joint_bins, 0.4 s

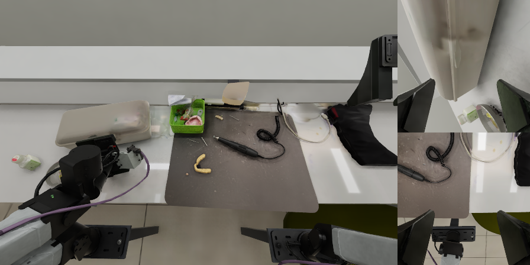R joints -12 85 109 -86 -5 -11, 276 -359 311, 48 -1 -88, 0 -100 1, 87. L joints -19 52 8 8 -27 70, 262 332 73, 83 19 -52, -50 -14 -86, 87. Camera 55 -5 558, 49 2 -87, 2 -100 -1

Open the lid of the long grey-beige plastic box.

128 128 128 128 128 128 255 129 154 119 160 130 141 255
